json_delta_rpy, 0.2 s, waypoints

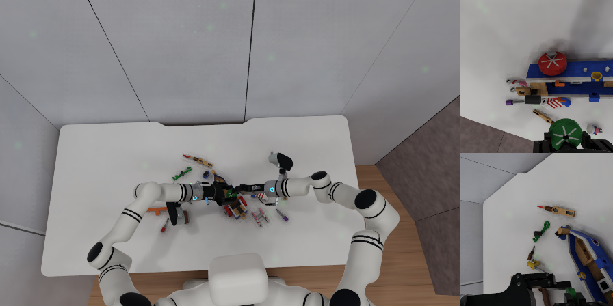R 369 -7 129, 11 78 -61, 0 -62 -79, 8. L 361 10 130, 11 -78 -61, 91 32 -25, 43. Camera 68 22 1350, 34 -1 -94, -3 -100 0

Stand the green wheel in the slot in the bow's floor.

{"right": {"position": {"x": 0.3, "y": -0.4, "z": 0.2}, "grip": 0.00}, "left": {"position": {"x": 0.2, "y": -0.1, "z": 0.1}, "rotation": {"roll": 0.1, "pitch": -0.1, "yaw": 0.0}, "grip": 0.43}}
